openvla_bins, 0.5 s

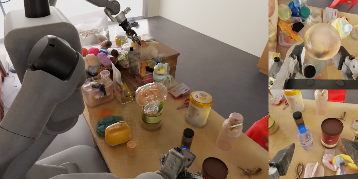R 181 256 645, 50 11 86, 78 37 -50, 88. L 29 -320 1330, 57 69 45, 41 24 -88, 44. Camera 760, 0 -80 -59

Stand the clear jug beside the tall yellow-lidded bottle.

128 128 128 128 128 128 255 175 143 109 129 124 125 0
